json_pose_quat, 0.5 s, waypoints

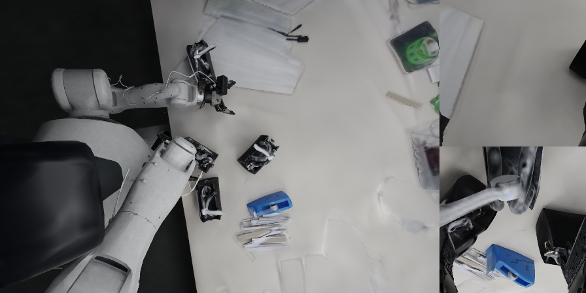R 229 17 287, 0 1 -100, 67 74 1, 100. L 453 231 221, 95 -17 -26, -16 -99 3, 120. Camera 341 14 1036, 1 3 -100, 99 -16 1
{"right": {"position": [0.229, 0.017, 0.287], "rotation": [0.001, -0.361, -0.933, -0.005], "gripper": 0.100}, "left": {"position": [0.453, 0.231, 0.221], "rotation": [0.061, 0.792, -0.057, 0.605], "gripper": 0.120}}

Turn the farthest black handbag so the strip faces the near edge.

{"right": {"position": [0.230, 0.014, 0.183], "rotation": [0.001, -0.361, -0.933, -0.001]}}
